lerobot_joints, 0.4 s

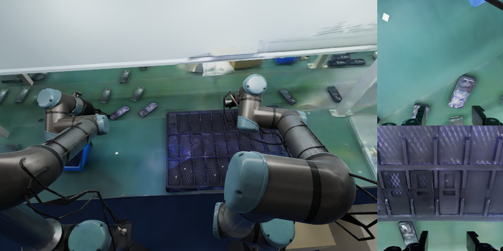R joints 77 -91 125 -148 -84 -12, 539 -267 178, 43 0 -90, -1 100 0, 52. L joints 91 -82 122 -155 -107 32, 555 366 148, 40 -29 -87, 57 82 -1, 61. Camera -120 -21 1028, 55 -2 -83, -6 -100 -2
{"right_j1.pos": 77.2, "right_j2.pos": -91.4, "right_j3.pos": 125.2, "right_j4.pos": -148.5, "right_j5.pos": -84.3, "right_j6.pos": -12.0, "right_grip.pos": 60, "left_j1.pos": 90.7, "left_j2.pos": -82.1, "left_j3.pos": 122.1, "left_j4.pos": -154.6, "left_j5.pos": -107.1, "left_j6.pos": 32.0, "left_grip.pos": 69}

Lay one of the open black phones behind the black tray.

{"right_j1.pos": 77.7, "right_j2.pos": -89.9, "right_j3.pos": 125.1, "right_j4.pos": -150.0, "right_j5.pos": -84.6, "right_j6.pos": -11.4, "right_grip.pos": 59, "left_j1.pos": 91.6, "left_j2.pos": -75.8, "left_j3.pos": 118.7, "left_j4.pos": -156.5, "left_j5.pos": -108.9, "left_j6.pos": 36.4, "left_grip.pos": 69}
